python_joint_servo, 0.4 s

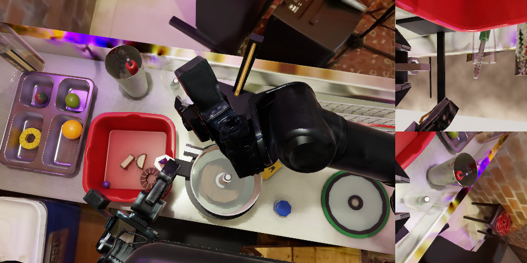R joints -58 -29 67 -123 -107 48 -66, 382 75 240, 55 48 -69, 69 -73 5, 38. L joints 62 6 -11 -133 79 8 -19, 240 91 152, 93 -36 -3, 2 -3 100, 42. Camera 183 25 802, 22 4 -97, 17 -99 0
right.servo_j([-1.010, -0.507, 1.173, -2.154, -1.867, 0.843, -1.148])
right.gripper.move(0.038)
left.servo_j([1.078, 0.113, -0.184, -2.322, 1.383, 0.133, -0.332])
left.gripper.move(0.042)

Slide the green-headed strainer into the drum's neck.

right.servo_j([-0.977, -0.351, 1.165, -1.925, -1.809, 0.805, -1.167])
right.gripper.move(0.034)
left.servo_j([1.019, 0.209, -0.253, -2.249, 1.427, 0.018, -0.357])
left.gripper.move(0.000)
